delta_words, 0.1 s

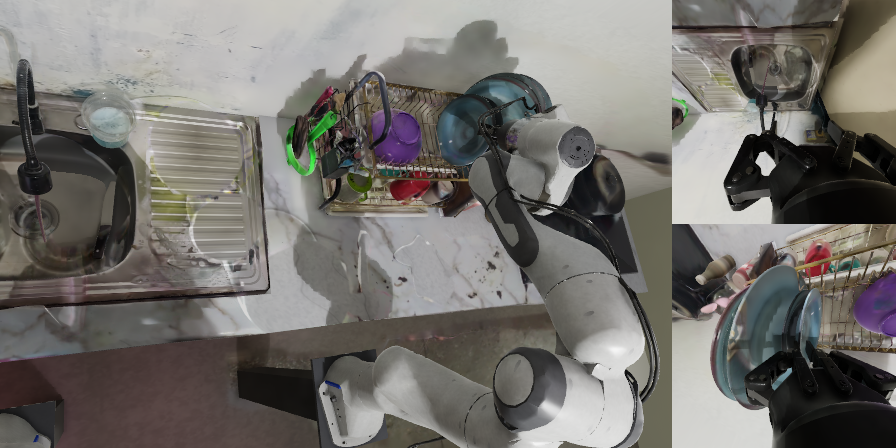R 776 683 529, 29 79 54, -96 25 15, 18. L -264 704 163, -7 87 48, -99 -1 -13, 87. Camera 1100, 43 85 29, 89 -45 0

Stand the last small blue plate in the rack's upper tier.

R left 11 up 41 near 22 tipnear 1 open 1 L open 1
